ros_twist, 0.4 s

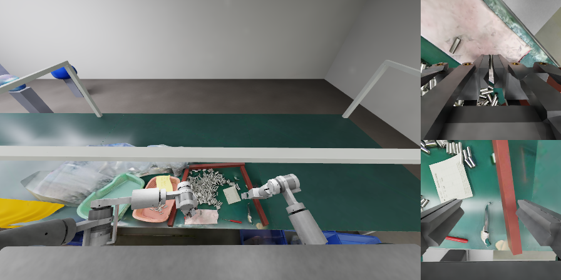R 483 -250 104, 30 0 -96, 1 -100 0, 74. L 417 121 22, 0 0 -100, -62 79 0, 5. Base. Camera 103 0 966, 72 0 -70, 0 -100 -1

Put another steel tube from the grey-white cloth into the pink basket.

right_twist: {linear: {x: 0.000, y: 0.000, z: 0.000}, angular: {x: 0.00, y: 0.00, z: 0.00}}
right_gripper: {position: 0.074}
left_twist: {linear: {x: 0.003, y: -0.008, z: 0.046}, angular: {x: -0.13, y: -0.15, z: -0.02}}
left_gripper: {position: 0.001}
cmd_vel: {linear: {x: 0.000, y: 0.000}, angular: {z: 0.000}}
